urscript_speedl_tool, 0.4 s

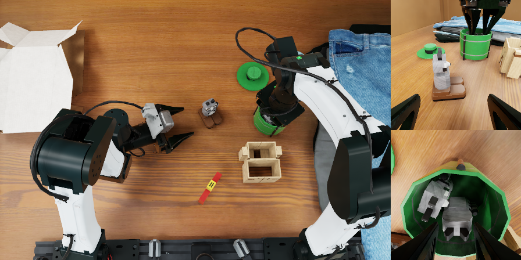R 217 791 312, 0 100 2, 61 1 -79, 38. L -8 799 293, 92 14 36, 37 0 -93, 69. Camera 866, 2 95 32, 100 -2 0

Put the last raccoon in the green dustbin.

speedl(in_tool([0.024, -0.026, -0.076, 0.16, 0.08, 0.00]), a=5) # right
rq_move(151) # right
speedl(in_tool([0.000, 0.000, 0.000, 0.00, 0.00, 0.00]), a=5) # left
rq_move(60) # left
